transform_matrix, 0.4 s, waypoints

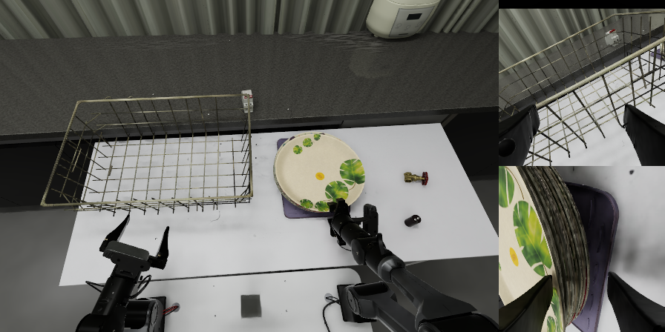R 247 -273 55, 66 4 -75, -75 -6 -66, 53. L 184 247 237, 95 -20 -22, -27 -87 -41, 89. Camera 4 5 865, 47 -3 -88, -6 -100 0
right matrix: 0.075 -0.746 0.661 0.247 -0.997 -0.061 0.043 -0.273 0.008 -0.663 -0.749 0.055; gripper: 0.053
left matrix: 0.113 -0.274 0.955 0.184 -0.448 -0.872 -0.198 0.247 0.887 -0.405 -0.221 0.237; gripper: 0.089

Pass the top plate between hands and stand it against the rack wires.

right matrix: 0.091 -0.668 0.739 0.227 -0.996 -0.068 0.061 -0.274 0.010 -0.741 -0.671 0.052; gripper: 0.023
left matrix: 0.050 -0.362 0.931 0.196 -0.534 -0.798 -0.281 0.226 0.844 -0.483 -0.233 0.281; gripper: 0.083
